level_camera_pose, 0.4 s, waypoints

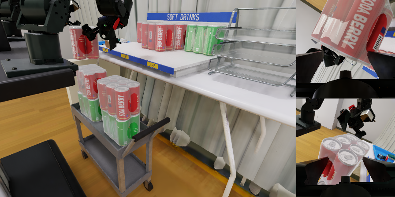R -247 47 766, -78 23 58, 50 -33 80, 86. L -364 44 871, 77 39 -51, 32 45 83, 86. Camera 205, 1 45 89, 100 -2 0
R438512442422523558550467580086 L409511468577539449532545583086

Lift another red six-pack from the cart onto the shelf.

R440496450429520568554453570086 L410498463573532440535559573086
